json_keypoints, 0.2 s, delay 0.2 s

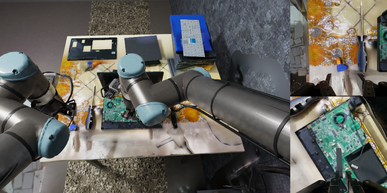R 382 6 68, 0 0 -100, 84 -55 0, 16. L 353 272 117, 0 0 -100, -2 -100 0, 54. Camera 78 -6 753, 48 -5 -87, -6 -100 2
{"right": {"points": [382.2, 6.5, 188.3, 366.9, 15.8, 68.3, 396.8, -3.8, 68.3]}, "left": {"points": [353.2, 271.6, 237.0, 352.3, 235.0, 116.8, 353.6, 309.2, 117.1]}}

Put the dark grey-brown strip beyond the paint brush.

{"right": {"points": [382.6, 13.0, 170.0, 365.1, 23.1, 50.0, 399.3, 1.8, 50.0]}, "left": {"points": [353.1, 271.7, 236.7, 352.2, 235.3, 116.6, 353.4, 309.1, 116.9]}}
